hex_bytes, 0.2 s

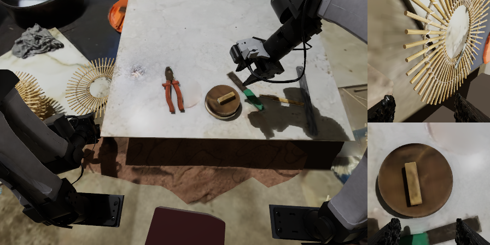R 158 435 311, -48 87 -10, -28 -4 96, 48. L -364 622 256, -8 65 76, -8 -76 64, 51. Camera 703, -3 93 36, 100 3 0

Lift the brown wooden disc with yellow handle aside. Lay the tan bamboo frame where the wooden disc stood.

80482483A8327F87AC7EB8018028047F68067F9779
